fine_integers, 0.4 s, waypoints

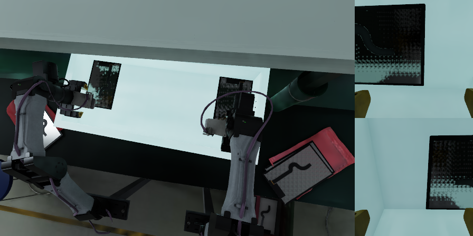R 382 -258 109, -2 1 -100, 100 -3 -2, 93. L 443 360 107, 6 -4 -100, -100 5 -6, 92. Camera 331 -149 840, 11 13 -99, 12 -99 -12
38175,-25809,10863,-22466,-21727,116,9304,44315,35988,10686,-21553,22634,-1074,9246

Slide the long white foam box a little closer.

41028,-26053,9663,-22962,-22187,-747,9378,44961,35666,9486,-21293,22640,-1060,9415
